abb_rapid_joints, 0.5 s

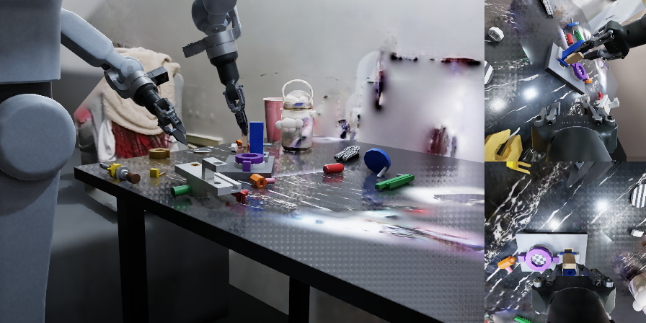R joints 27 91 -94 69 10 -23 -64, 545 1 93, 20 -19 -96, 70 72 1, 28. L joints 4 -30 75 -81 -101 25 39, 444 120 73, 10 -85 -52, -42 -51 75, 43. Camera -278 -1018 304, 61 76 -22, 78 -62 0
T_ROB_R: MoveAbsJ [27.2,91.3,-93.7,69.4,10.2,-22.7,-64.5], vmax, fine, tool0;
T_ROB_R: g_MoveTo 27.6;
T_ROB_L: MoveAbsJ [3.8,-30.2,75.0,-80.9,-100.6,25.2,38.7], vmax, fine, tool0;
T_ROB_L: g_MoveTo 42.8;

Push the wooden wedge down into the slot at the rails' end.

T_ROB_R: MoveAbsJ [25.0,89.7,-91.3,68.9,7.5,-21.8,-65.1], vmax, fine, tool0;
T_ROB_R: g_MoveTo 0.0;
T_ROB_L: g_MoveTo 43.1;
